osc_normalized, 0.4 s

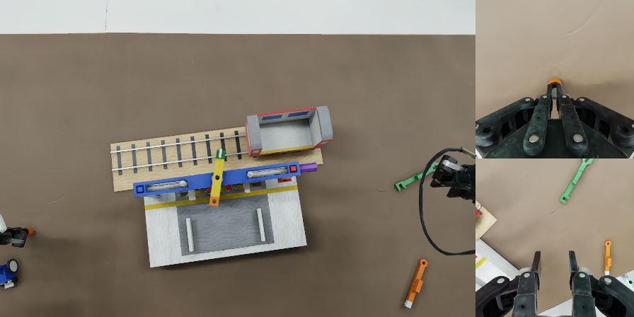R 494 -384 260, 0 0 -100, -55 -83 0, 31. L 396 543 41, 0 0 -100, -22 -98 0, 9. Camera 454 15 873, 15 -1 -99, 0 -100 1

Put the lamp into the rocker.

[0.000, 0.000, 0.000, 0.000, 0.000, 0.000, 0.31, -0.002, -0.085, 0.286, -0.054, -0.002, 0.050, 1.00]
